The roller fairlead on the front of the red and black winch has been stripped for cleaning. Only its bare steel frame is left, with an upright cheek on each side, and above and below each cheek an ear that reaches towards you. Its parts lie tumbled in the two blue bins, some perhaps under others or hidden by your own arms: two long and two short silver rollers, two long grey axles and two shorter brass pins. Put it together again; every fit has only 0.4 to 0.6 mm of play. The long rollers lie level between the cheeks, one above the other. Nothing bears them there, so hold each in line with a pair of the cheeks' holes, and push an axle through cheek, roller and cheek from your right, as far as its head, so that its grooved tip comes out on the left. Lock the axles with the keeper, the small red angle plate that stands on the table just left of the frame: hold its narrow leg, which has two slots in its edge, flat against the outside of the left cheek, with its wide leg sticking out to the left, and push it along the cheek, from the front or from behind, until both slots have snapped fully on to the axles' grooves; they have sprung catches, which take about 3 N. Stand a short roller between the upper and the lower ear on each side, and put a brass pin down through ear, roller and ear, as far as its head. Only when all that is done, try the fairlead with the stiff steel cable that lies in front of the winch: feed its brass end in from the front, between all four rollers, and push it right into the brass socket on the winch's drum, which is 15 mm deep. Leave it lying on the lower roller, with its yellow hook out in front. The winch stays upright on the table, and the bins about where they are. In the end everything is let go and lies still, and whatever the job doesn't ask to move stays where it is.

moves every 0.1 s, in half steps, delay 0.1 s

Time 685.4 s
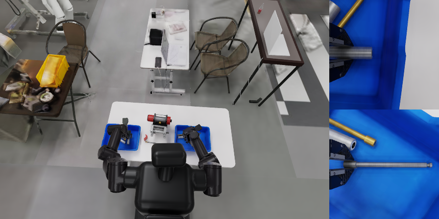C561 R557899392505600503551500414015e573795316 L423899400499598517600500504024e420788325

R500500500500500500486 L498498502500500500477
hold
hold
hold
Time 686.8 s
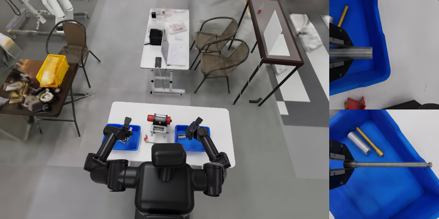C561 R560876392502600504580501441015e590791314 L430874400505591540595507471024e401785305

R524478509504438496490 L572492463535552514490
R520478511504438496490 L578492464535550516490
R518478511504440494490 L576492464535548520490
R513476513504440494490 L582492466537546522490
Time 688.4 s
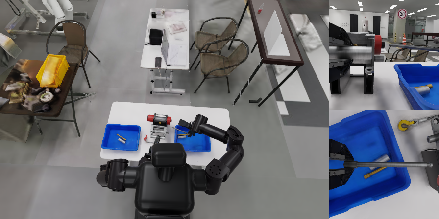C561 R558863394496599515535488593015e607756336 L494862390530522593498597478024e416797297

R464482508506460494490 L505492518
R472488509504478496490
R486494503502492500490
R498496504
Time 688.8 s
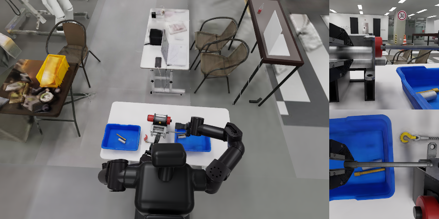C561 R553860395495599516512485598015e606751339 L494861394529520593497598480024e418797300

R500496504
R498496506
R498496506
R498498504
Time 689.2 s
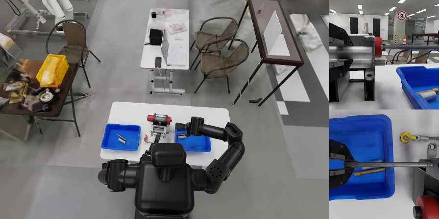C561 R553860395495599516512484598015e606751338 L494861394529520593497598480024e418798300

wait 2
R496498502 L498492510500492500490
R494498502 L493484520500486500490
R494498502 L497486522500488498490
R494498500 L499496520500492498490
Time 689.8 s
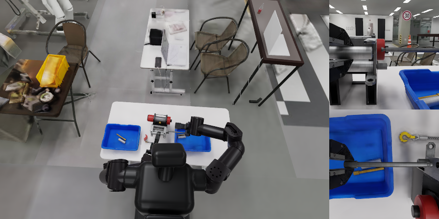C561 R552860395495598517511484598015e606751339 L494859396524520595498598480024e420798300

R496498500 L503502514
R494498500 L506500510
R494498500 L504498508500506500490
R494498500 L504498510500512500490
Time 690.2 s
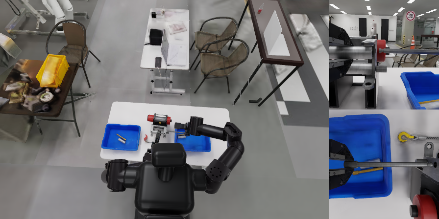C561 R551860395495598517511484598015e605751339 L495859399522520595499598480024e423799301

L505498516500512500490
L505498520500510500490
L505498520500506500490
L505498520
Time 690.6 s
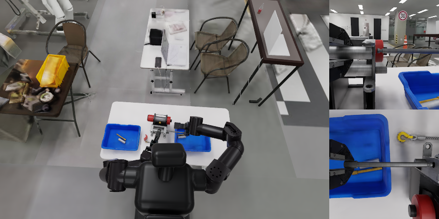C561 R551859395495598517511484598015e605751339 L495859402529520593497598480024e420797304

L503500512
L504498504
hold
hold
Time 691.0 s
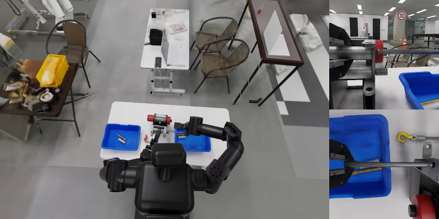C561 R551859395495598517512484598015e605751339 L495859404530520593497598480024e420797305

L502498500500502498509
hold
hold
hold
hold
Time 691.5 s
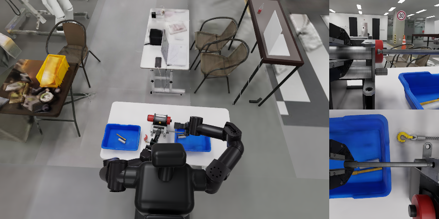C561 R551859395495598517512484598015e605751339 L495859404530520593497598479024e420797305

hold
R496500498500502498490 L500496500
R494500498500504498490 L500496498
R490502498
R492502498
R492502498
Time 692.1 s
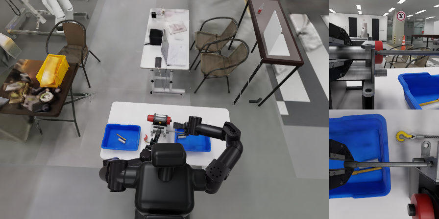C561 R550859395496598517513484598015e604751340 L495859404531520593497598480024e419797305

R488502499
R488502499
R490502500
R490500500
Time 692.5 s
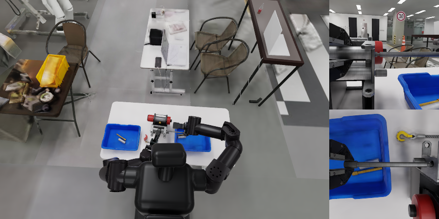C561 R550859395497599517514484598015e603752340 L495859404531520593497598480024e419797305

R490500500
R490500500
R490500500
R490500500
R490500500
R498498498
R506496494 L500504500
R504496494
R502500498
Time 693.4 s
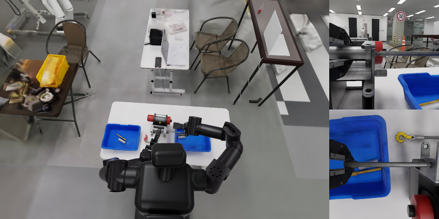C561 R549859395496598517513484598015e604751340 L495859404531520593497598480024e419797305

R498500500
R496500500
R492502500
R490502500
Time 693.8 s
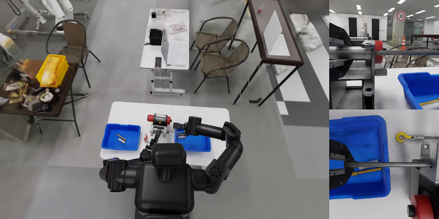C561 R549859395496598517513484598015e604751340 L495859404531520593497598480024e419797305

R496502500
R504502498
R506502498
R506502498
R506502498
R504502498
R504502498
R504502498
R504502498
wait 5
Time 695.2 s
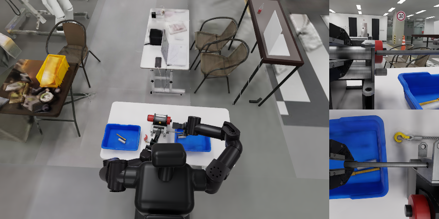C561 R548859395496598517513484598015e603752341 L495859404531520593497598480024e419797305

hold
R494500500
R490500500
R484500501
R478498501
R476498501
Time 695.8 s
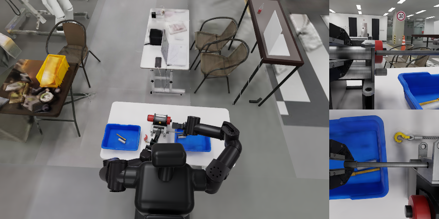C561 R547859395497599517513484598015e602752341 L495859404531520593497598480024e419797305

R476498503
R476498503
R470496505
R472496503
